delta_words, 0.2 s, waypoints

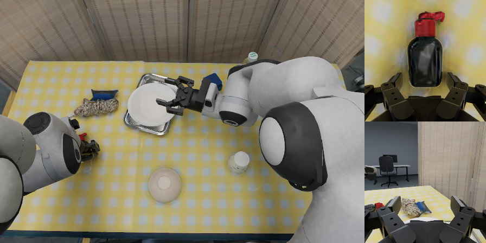R -68 733 438, -95 0 31, 31 1 95, 80. L -364 875 234, 0 100 0, 92 0 40, 72. Camera 898, 0 92 40, 100 0 0

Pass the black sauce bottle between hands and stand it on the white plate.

R right 0 cw 1 tipleft 1 open 1 L down 2 away 3 tipaway 0 open 1
